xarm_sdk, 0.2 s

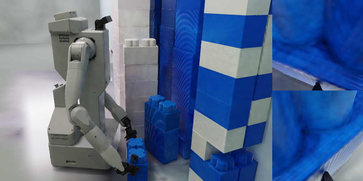R 394 -350 143, 43 67 -60, 86 -52 2, 0. L 344 -34 146, 40 -62 -68, -86 -52 -3, 0. Camera 532 -1753 1268, -9 93 -34, 100 10 0
right.set_servo_cartesian([394.3, -350.1, 142.7, 177.7, -52.8, 60.7])
right.set_gripper_position(0)
left.set_servo_cartesian([344.4, -33.8, 146.4, -177.5, -47.4, -60.7])
left.set_gripper_position(0)

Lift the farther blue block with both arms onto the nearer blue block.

right.set_servo_cartesian([393.8, -335.8, 166.3, 178.1, -54.5, 61.9])
left.set_servo_cartesian([346.3, -44.7, 174.3, -178.5, -50.6, -59.4])
